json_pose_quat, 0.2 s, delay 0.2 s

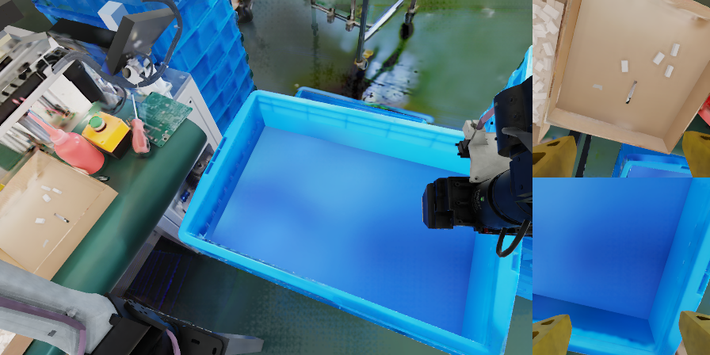R 303 -171 277, 24 4 -97, 20 -98 0, 70. L 120 587 349, 2 4 -100, 98 20 2, 69. Camera 80 -20 744, 40 28 -87, 30 -94 -16
{"right": {"position": [0.303, -0.171, 0.277], "rotation": [0.010, -0.987, -0.098, -0.124], "gripper": 0.070}, "left": {"position": [0.120, 0.587, 0.349], "rotation": [0.007, -0.631, -0.776, -0.021], "gripper": 0.069}}

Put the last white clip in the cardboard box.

{"right": {"rotation": [0.009, -0.987, -0.097, -0.124]}, "left": {"position": [0.115, 0.573, 0.358], "rotation": [0.000, -0.631, -0.776, 0.004], "gripper": 0.070}}
